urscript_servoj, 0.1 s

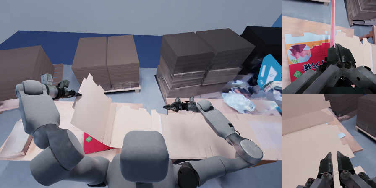R joints -127 -17 89 92 75 -4 -57, 502 -174 268, 21 88 -43, 97 -24 -1, 11. L joints 57 84 11 -93 -140 41 63, 414 410 503, 57 -25 -78, 1 -95 31, 2. Camera -88 15 1165, 63 1 -78, 4 -100 2
servoj([-2.2197, -0.2922, 1.5527, 1.6061, 1.3083, -0.0720, -0.9948]) # right
rq_move(222) # right
servoj([1.0000, 1.4741, 0.1937, -1.6190, -2.4500, 0.7231, 1.1030]) # left
rq_move(249) # left

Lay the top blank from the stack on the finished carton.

servoj([-2.2417, -0.3651, 1.5624, 1.5771, 1.3347, -0.0445, -0.9999]) # right
rq_move(239) # right
servoj([1.0051, 1.5118, 0.1976, -1.5758, -2.4192, 0.7232, 1.1004]) # left
rq_move(255) # left
